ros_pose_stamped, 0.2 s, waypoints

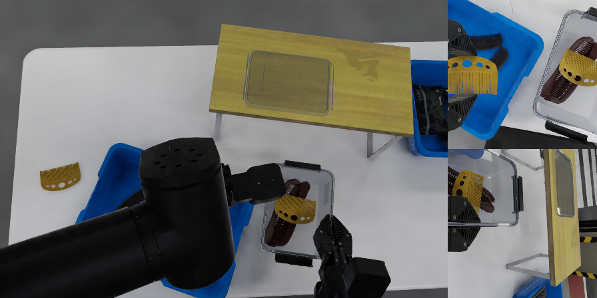R 406 -19 128, 81 -8 -57, -13 -99 -5, 4. L 397 213 158, -1 0 -100, -98 -21 1, 55. Camera 294 210 869, 33 -4 -94, 0 -100 4
right_pose: {position: {x: 0.4058, y: -0.0186, z: 0.1280}, orientation: {x: 0.885, y: -0.068, z: 0.461, w: 0.009}}
right_gripper: {position: 0.0042}
left_pose: {position: {x: 0.3969, y: 0.2132, z: 0.1581}, orientation: {x: 0.777, y: -0.630, z: -0.004, w: 0.002}}
left_gripper: {position: 0.0547}

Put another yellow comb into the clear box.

right_pose: {position: {x: 0.4059, y: -0.0187, z: 0.1281}, orientation: {x: 0.884, y: -0.068, z: 0.462, w: 0.009}}
right_gripper: {position: 0.0000}
left_pose: {position: {x: 0.4118, y: 0.1717, z: 0.1782}, orientation: {x: 0.765, y: -0.644, z: 0.003, w: 0.000}}
left_gripper: {position: 0.0419}
